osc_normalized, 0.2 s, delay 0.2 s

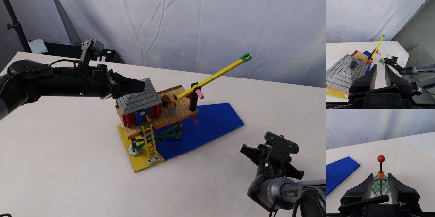R 383 -315 79, 81 -31 -50, -36 -93 0, 37. L 360 69 314, 42 -83 -36, -61 -55 57, 20. Camera -16 -55 734, 60 10 -79, 16 -99 0

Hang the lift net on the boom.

[0.003, 0.002, -0.004, 0.000, 0.000, 0.000, 0.23, 0.000, 0.000, 0.000, 0.000, 0.000, 0.000, 0.58]
